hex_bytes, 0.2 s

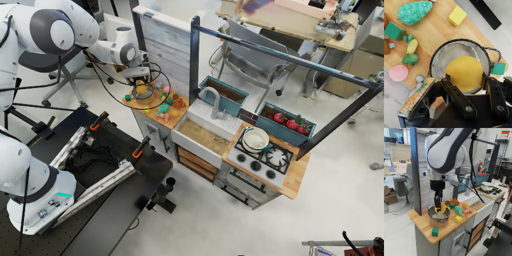R -299 833 799, 4 99 -11, -97 1 -23, 53. Camera 926, 0 85 53, 100 0 0

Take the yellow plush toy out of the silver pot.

7FF8017F98037F9801D8E
